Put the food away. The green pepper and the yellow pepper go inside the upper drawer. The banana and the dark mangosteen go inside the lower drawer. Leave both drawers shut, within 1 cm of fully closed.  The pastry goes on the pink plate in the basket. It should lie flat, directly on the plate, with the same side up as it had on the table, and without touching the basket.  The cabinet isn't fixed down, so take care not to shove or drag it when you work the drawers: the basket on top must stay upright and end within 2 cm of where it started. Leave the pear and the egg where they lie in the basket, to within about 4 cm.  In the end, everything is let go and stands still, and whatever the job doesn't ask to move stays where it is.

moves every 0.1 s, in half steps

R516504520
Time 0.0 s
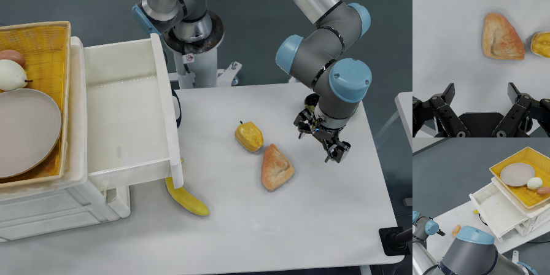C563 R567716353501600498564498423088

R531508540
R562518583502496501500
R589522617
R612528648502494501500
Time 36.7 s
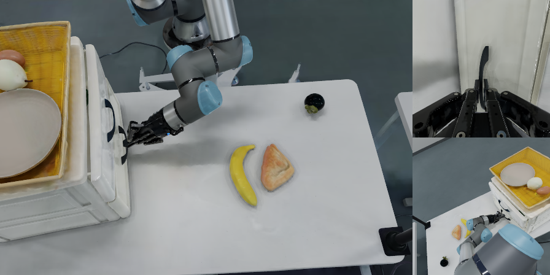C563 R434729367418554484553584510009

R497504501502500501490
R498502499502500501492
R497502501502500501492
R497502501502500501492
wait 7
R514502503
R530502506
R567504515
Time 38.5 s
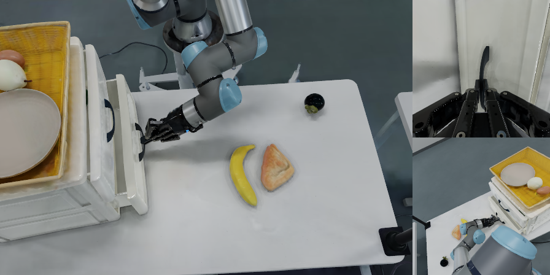C563 R449729369417554485553584511008

R686502537
R688504537
R688504537
R668504535
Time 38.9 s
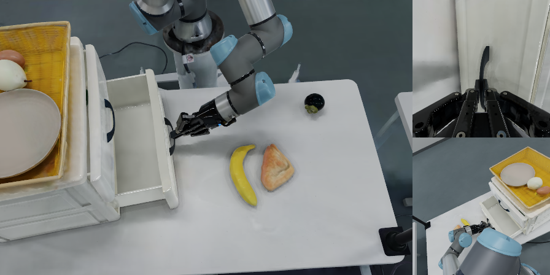C563 R471729374417554485553584511008

R648502530
R614502525
R585502519
R555502513500500500518
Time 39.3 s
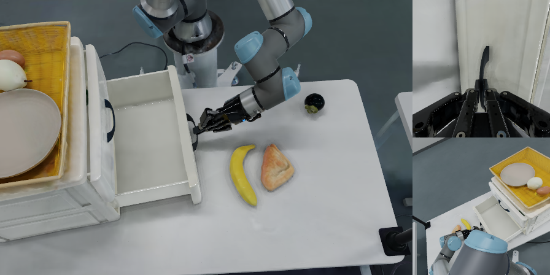C563 R486729376417554485553584511008

R533502509500500500518
R519502507500500500518
R511502506500500500518
R506502502500500500510
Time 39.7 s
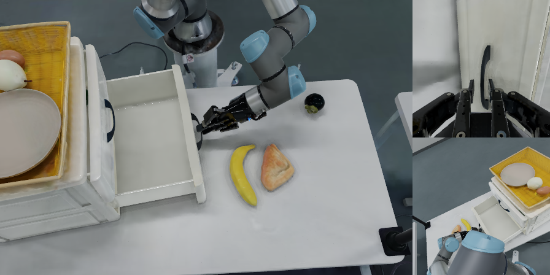C563 R489729377417554484553584510026

hold
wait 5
R518488504
R538476507
R554472497503500491500
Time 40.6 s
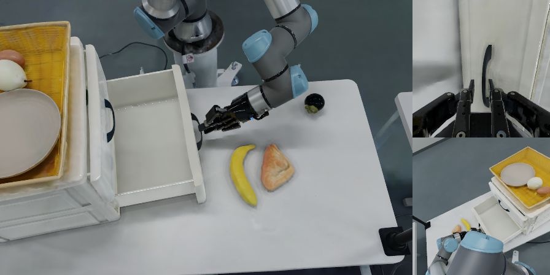C563 R491729378417554485553584511026

R563470488505500480500
R567480466507500460500
R567492447511498444500
R565502427514498429519
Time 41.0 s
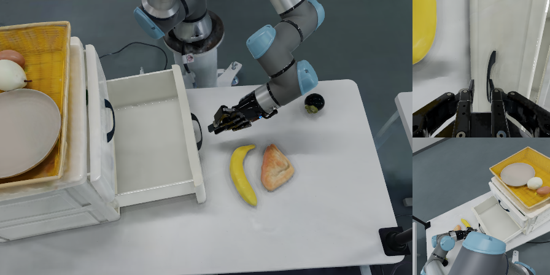C563 R498726376423563486561578513026

R566510413515498419519
R565514404517498413533
R565518398516496410533
R563522397516496410527
